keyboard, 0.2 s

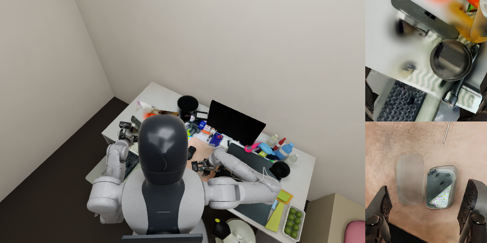R 168 1304 462, -34 94 -4, -11 0 99, 78. L -309 1127 643, 9 58 81, 99 2 -13, 121. Camera 1342, 2 83 55, 100 -2 0

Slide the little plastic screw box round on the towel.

R> d1
